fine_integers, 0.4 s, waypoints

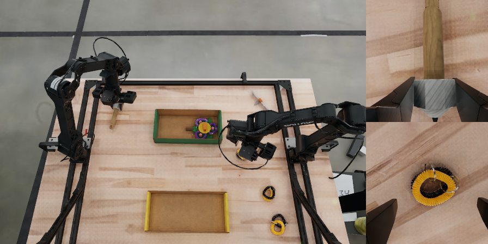R 17 -243 63, -7 2 -100, 50 86 -2, 80. L 229 326 34, -38 4 -92, 20 98 -4, 36. Camera -301 6 1047, 41 1 -91, 0 -100 -1
1745,-24267,6283,-7997,-29573,-61,7967,22884,32592,3409,-2882,-27318,-46,3593

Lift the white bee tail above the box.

1745,-24264,6278,-7994,-29572,-85,8036,22918,32582,4749,-2887,-27310,-48,0
